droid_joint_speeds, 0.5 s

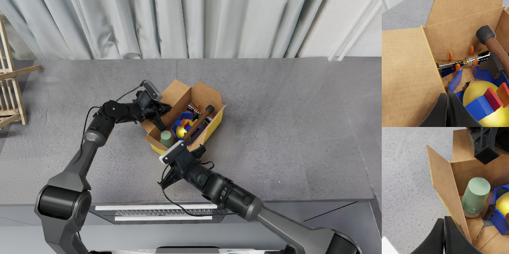R joints 54 86 -66 -21 22 26, 283 51 151, 58 57 -59, 70 -72 0, 0. L joints -12 108 -91 -54 45 73, 469 67 130, 46 -67 -59, -83 -55 -2, 0. Camera 6 -14 864, 47 0 -88, 0 -100 0

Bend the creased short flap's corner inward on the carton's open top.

[-0.01, 0.00, 0.00, 0.06, -0.01, -0.07, 1.00, 0.00, -0.01, 0.01, -0.01, -0.01, 0.02, 1.00]
